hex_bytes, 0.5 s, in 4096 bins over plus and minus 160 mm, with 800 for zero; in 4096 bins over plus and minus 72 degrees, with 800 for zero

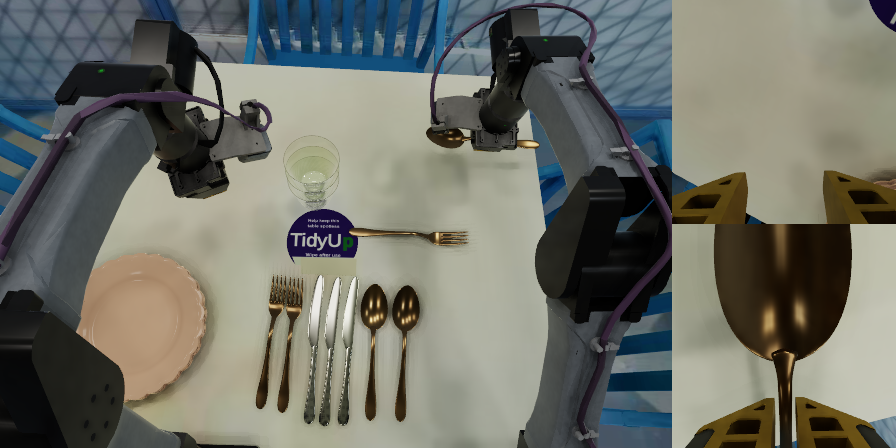R 252 629 424, 4 98 21, 9 -22 97, 6. L -182 537 310, 2 97 26, 34 23 -91, 34. Camera 698, 0 92 38, 100 0 0

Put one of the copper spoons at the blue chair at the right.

7FF77896B83A80181EFFF800800800800800800A09
